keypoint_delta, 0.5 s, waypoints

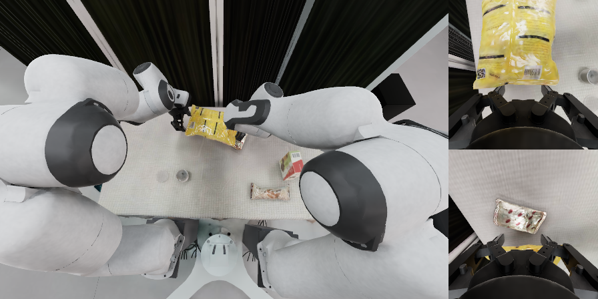R 76 757 405, -27 96 6, -19 1 -98, 85. L -174 750 441, 29 95 -7, -18 -2 -98, 85. Camera 849, 1 93 37, 100 -1 0

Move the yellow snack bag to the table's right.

R593495501489499496497497495 L594501495507501502502497512
